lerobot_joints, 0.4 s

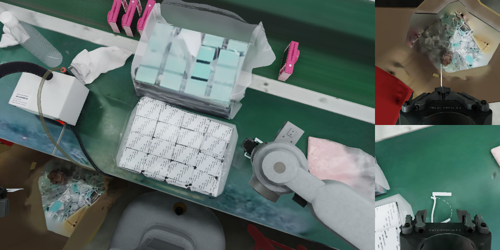R joints -2 46 -67 109 138 0 73, 419 -167 30, 25 -8 -97, -30 -95 0, 58. L joints 31 9 88 -114 -21 36 -8, 56 558 -53, 7 32 -95, -93 -33 -18, 1. Camera 276 2 755, 21 7 -98, 31 -95 -1
{"right_j1.pos": -2.5, "right_j2.pos": 45.6, "right_j3.pos": -66.8, "right_j4.pos": 109.1, "right_j5.pos": 137.8, "right_j6.pos": -0.5, "right_j7.pos": 73.2, "right_grip.pos": 57, "left_j1.pos": 31.4, "left_j2.pos": 9.3, "left_j3.pos": 88.0, "left_j4.pos": -114.4, "left_j5.pos": -21.2, "left_j6.pos": 35.7, "left_j7.pos": -8.0, "left_grip.pos": 1}

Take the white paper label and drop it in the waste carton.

{"right_j1.pos": -1.3, "right_j2.pos": 45.7, "right_j3.pos": -68.1, "right_j4.pos": 109.1, "right_j5.pos": 138.2, "right_j6.pos": 0.0, "right_j7.pos": 72.7, "right_grip.pos": 56, "left_j1.pos": 31.7, "left_j2.pos": 8.7, "left_j3.pos": 88.5, "left_j4.pos": -113.6, "left_j5.pos": -21.4, "left_j6.pos": 36.0, "left_j7.pos": -8.6, "left_grip.pos": 0}
